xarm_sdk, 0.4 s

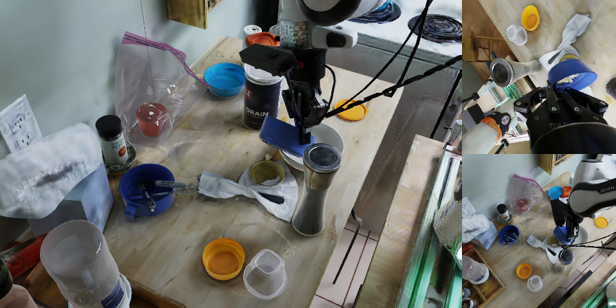R 337 45 134, -24 31 -92, 74 -55 -38, 5. Camera 163 650 713, 34 -62 -71, -87 -49 1
arm.set_servo_cartesian([337.0, 44.8, 134.4, -157.6, -5.7, 51.1])
arm.set_gripper_position(47)

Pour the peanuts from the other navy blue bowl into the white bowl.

arm.set_servo_cartesian([322.8, 55.8, 147.1, -153.6, -8.3, 46.9])
arm.set_gripper_position(0)
